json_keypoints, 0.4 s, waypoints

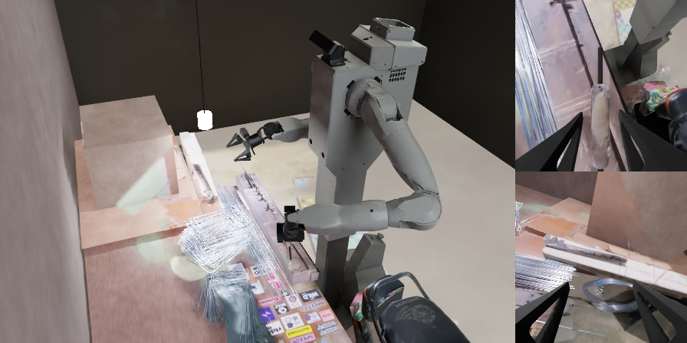R 443 -249 140, 93 0 -37, 11 -96 27, 89. L 391 309 66, -18 -50 -84, -94 33 1, 49. Camera 976 1558 1318, -28 -78 -56, -94 34 0
{"right": {"points": [331.5, -249.0, 184.1, 437.3, -196.6, 125.5, 448.8, -301.2, 154.5]}, "left": {"points": [413.2, 369.2, 167.6, 358.7, 320.2, 66.4, 424.0, 297.3, 66.0]}}

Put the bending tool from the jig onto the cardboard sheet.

{"left": {"points": [412.6, 369.1, 167.8, 381.9, 312.1, 66.2, 400.8, 305.5, 66.2]}}
